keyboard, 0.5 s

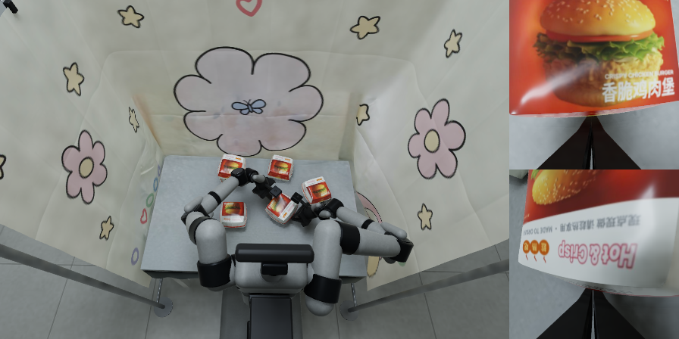R 187 1278 484, -62 79 4, 52 37 77, 1. L 81 1270 583, 40 86 -32, -69 5 -72, 0. Camera 1326, 0 86 51, 100 0 0

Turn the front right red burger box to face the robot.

R> a23 s26 e14 j5 L> d14 r4 w2 i4 e9 l1
